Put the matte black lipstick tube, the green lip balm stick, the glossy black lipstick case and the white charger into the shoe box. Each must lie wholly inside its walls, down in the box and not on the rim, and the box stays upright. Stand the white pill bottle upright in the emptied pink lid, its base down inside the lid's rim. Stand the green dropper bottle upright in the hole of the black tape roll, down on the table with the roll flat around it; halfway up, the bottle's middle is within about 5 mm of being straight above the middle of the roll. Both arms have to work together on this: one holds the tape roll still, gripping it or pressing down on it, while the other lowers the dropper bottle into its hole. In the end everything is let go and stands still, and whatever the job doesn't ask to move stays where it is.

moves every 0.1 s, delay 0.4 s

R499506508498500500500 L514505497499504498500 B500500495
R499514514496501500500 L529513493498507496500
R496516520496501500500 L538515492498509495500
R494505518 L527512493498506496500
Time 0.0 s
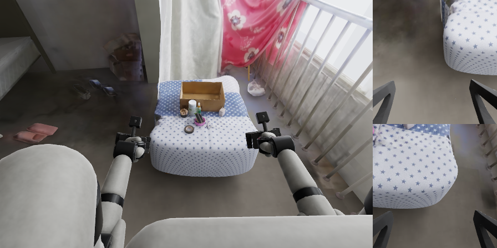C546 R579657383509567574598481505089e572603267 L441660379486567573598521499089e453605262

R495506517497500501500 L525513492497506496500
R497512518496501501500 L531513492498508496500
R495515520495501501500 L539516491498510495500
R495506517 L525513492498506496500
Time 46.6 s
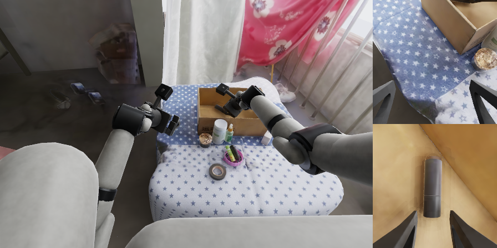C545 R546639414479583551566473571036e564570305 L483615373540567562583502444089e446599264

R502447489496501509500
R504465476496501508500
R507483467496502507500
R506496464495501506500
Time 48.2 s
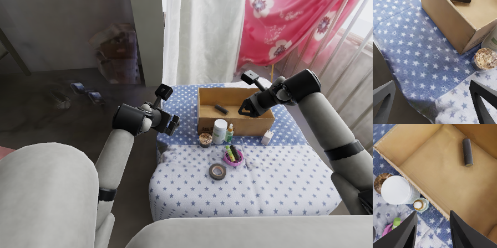C545 R550611375456580541574506567036e591585278 L483615373540567562583502444089e446599264

R501521472497501505500
R499523474495500505500
R497519483497499504500
R495515491
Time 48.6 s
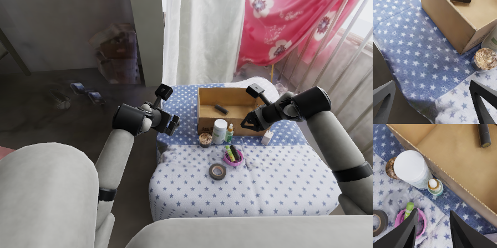C545 R552616366452578540575513565036e592591269 L483615373540567562583502445089e446599264

R495513494499500502500
R495512495
R496510496
R497509497
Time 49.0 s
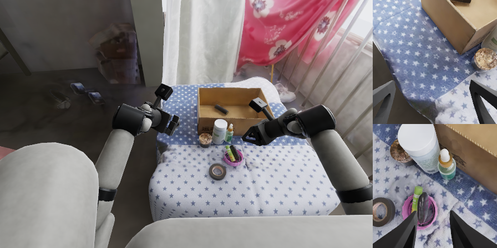C545 R551624358449578536574519564036e591595262 L483615373540567562583502444089e446599264

R497510496499500501500
R497510496
R498510497
R498507498
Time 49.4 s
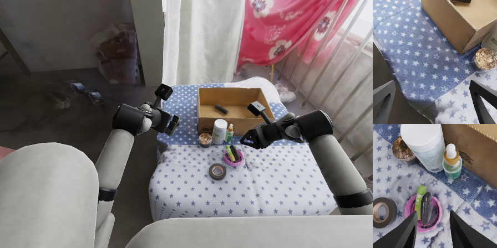C545 R550627357447577535574521564036e590596260 L483615373540567562583502444089e446599264

R499505499e503499498
R500503500e504499499
R500503499
R500502499
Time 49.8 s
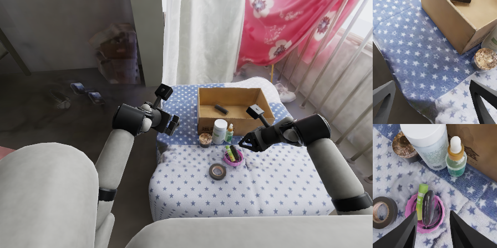C545 R549629356447577535574522563036e589597259 L483615373540567562583502444089e446599264

hold
hold
R498504498499501501491
R497507495497502500491
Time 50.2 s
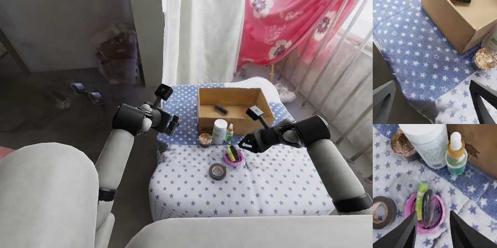C545 R549630356447577535574522563036e590597258 L483615373540567562583502444089e446599264

R495510495496502499495
R494512495496502499500
R496512499497503500500
R497511501
R496510501
R498506501
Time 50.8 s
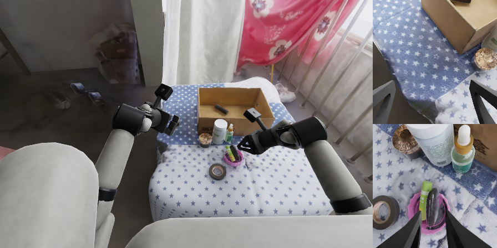C545 R547633354447578533575524562026e589597258 L483615373540567562583502444089e446599264

R499506502
R498507503
R496508503e500500504
R496506503e501499504
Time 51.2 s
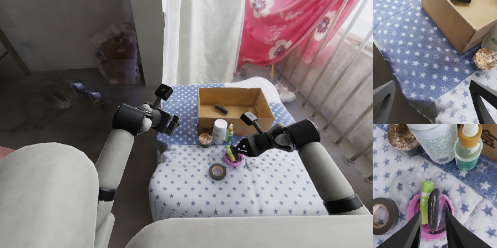C545 R546635354448579532576526560026e587598259 L483615373540567562583502444089e446599264

R499504502
R501500502
hold
hold
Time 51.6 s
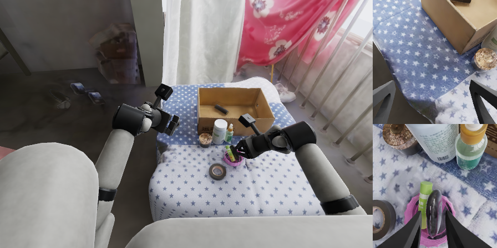C545 R544639354448579532576526559026e586599259 L483615373540567562583502444089e446599264

hold
R501501501500500499495
R501501501500500499495
R500501501500500500490
R500502500500500500490
R500502499499500500491
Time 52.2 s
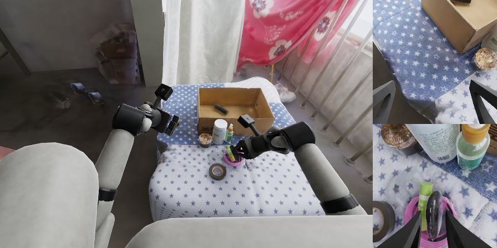C545 R545639355448579532577526559025e587598259 L483615373540567562583502444089e446599264

R500502500500500500493
R500502500500500500495
R500502499500500500495
R504491502500500500505
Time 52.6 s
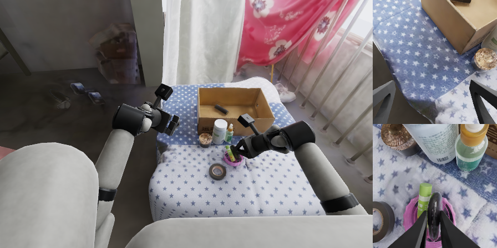C545 R545638355449579532576525559014e587598260 L483615373540567562583502444089e446599264

R508479505
R503463518501502500500
R497453530502505501500
R489449536503506502500
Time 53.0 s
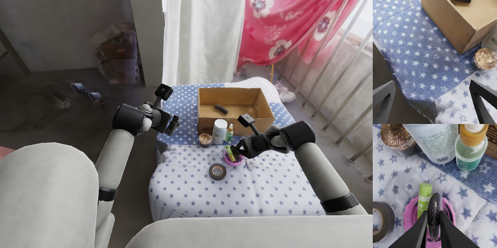C545 R545638355449580532576525559014e587597261 L483615373540567562583502444089e446599264

R487451537503507502500
R486453537503507501500
R486452537503507501500
R487463537503507501500
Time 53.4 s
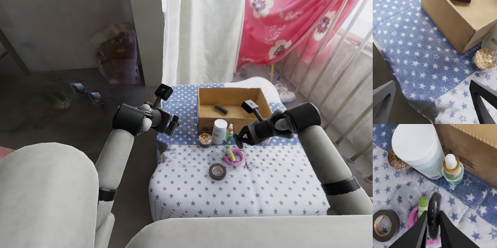C545 R545623364450579536580525555014e586594270 L483615373540567562583502444089e446599264

R491474536503507501500
R489483533502506502500
R488498532502506501500
R489511532502506501500
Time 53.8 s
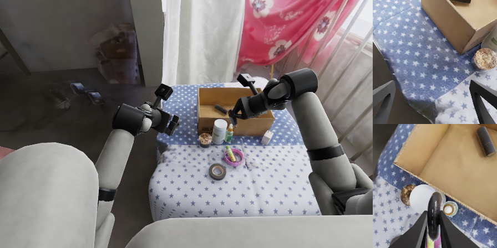C545 R540607378454578543585524547014e579589285 L483615373540567562583502445089e446599264

R489518531502505501500
R492511518501503501500
R492511517502503500500
R492516523503504500500
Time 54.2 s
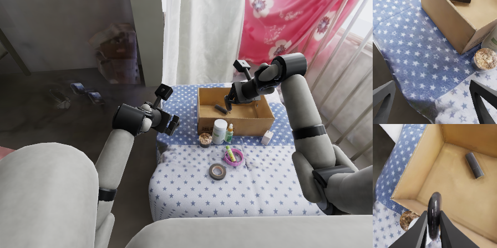C545 R537606390456576548588525540014e571585293 L483615373540567562583502444089e446599264

R491525526502505501500
R494515516501503501500
R494512518501503500500e493491509
R495515525503504500500e490487513
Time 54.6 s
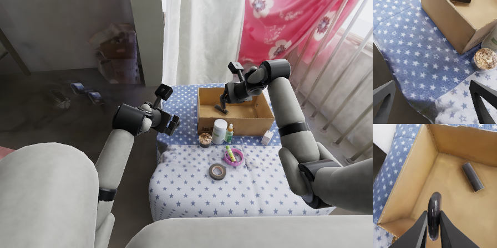C545 R534613399459575551590525536014e565584296 L483615373540567562583502444089e446599264

R492521524502504501500
R493512516501503501500
R496511509
R498509507
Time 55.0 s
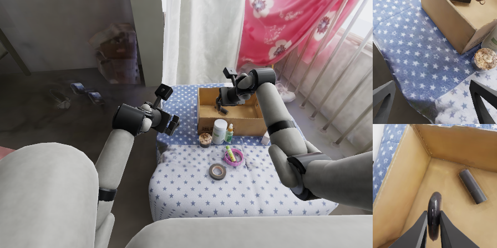C545 R532622406462575554592525531014e560581299 L483615373540567562583502444089e446599264

R499514504
R500514502
R499510502
R497504504
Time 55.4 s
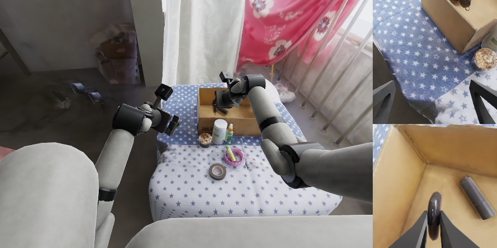C545 R530628410463574556592525529014e557578302 L483615373540567562583502444089e446599264

R497503504
R498504503
R498505503
R498505503
